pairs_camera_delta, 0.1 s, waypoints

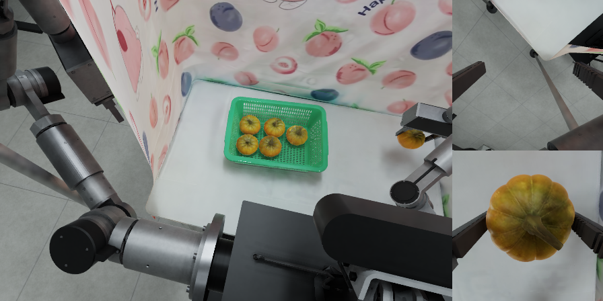R 608 -46 860, 10 25 96, 94 28 -18, 75. L -253 -107 575, 4 44 90, 54 74 -39, 92. Camera 890, 0 -44 -90

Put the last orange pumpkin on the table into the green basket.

R: position x=-92 y=-36 z=+0 rotation rx=+2.6 ry=-3.1 rz=-7.0 grip=-16 | L: position x=-1 y=+0 z=+0 rotation rx=+0.0 ry=-0.1 rz=+0.0
